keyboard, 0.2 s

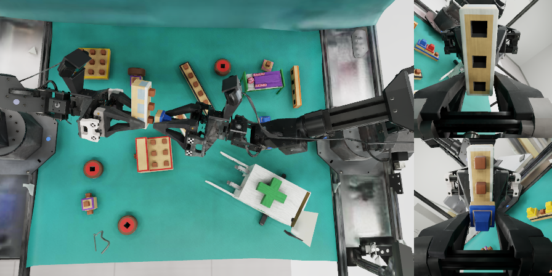R -66 583 142, -99 0 17, 12 71 69, 30. L -113 584 147, 99 1 -17, -12 -71 -69, 31. Camera 826, 5 98 18, 100 -5 0

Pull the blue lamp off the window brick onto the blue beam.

R> d2 f1 x30 L> a2 x31
